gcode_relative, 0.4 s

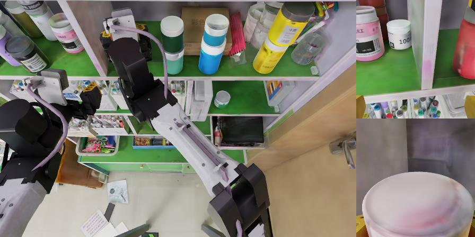R 551 122 673, 96 28 -2, 28 -96 0, 59. L 432 247 606, 97 -13 -18, -14 -99 0, 80. Camera 134 -22 1044, 42 0 -91, 1 -100 0

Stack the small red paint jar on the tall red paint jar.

T1 G91 G1 X0.4 Y-1.2 Z0.7 A0.5 B0.5 C-0.2 S17.9
T2 G91 G1 X0.0 Y0.0 Z0.0 A0.0 B0.0 C0.0 S80.1
